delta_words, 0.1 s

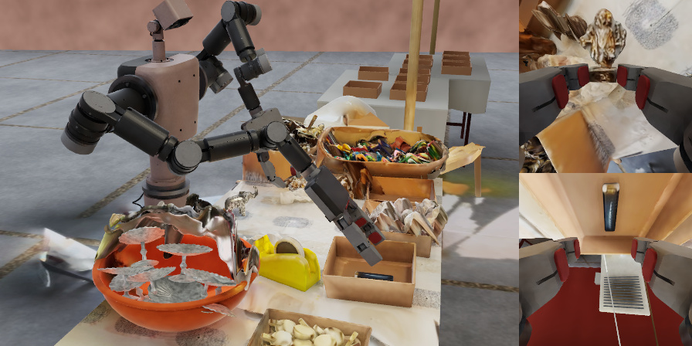R 316 741 1427, 66 73 -19, 28 0 96, 106. L 106 758 1989, 43 90 -5, -78 34 -53, 46. Camera 846, 0 34 94, 100 0 0

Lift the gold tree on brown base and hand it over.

R right 0 open 1 L right 9 up 13 near 37 cw 11 tipright 3 close 1
